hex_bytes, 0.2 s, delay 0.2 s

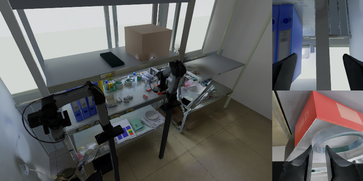R 309 885 1250, 7 98 20, -57 -13 81, 24. L -499 668 620, -27 87 40, -85 -2 -52, 87. Camera 901, 0 58 82, 100 0 0

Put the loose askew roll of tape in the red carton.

8497D668D75B815983BC7800800800800800800000
